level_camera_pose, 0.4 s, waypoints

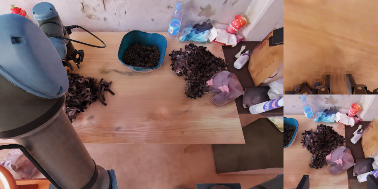R 338 320 287, -1 86 51, 100 0 1, 88. L -320 730 500, 0 100 0, 95 -1 31, 28. Camera 753, 0 90 43, 100 0 0
R584580322499586551600500501088 L420682375500600500595499531028

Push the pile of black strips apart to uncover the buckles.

L420684375500600500595500531028
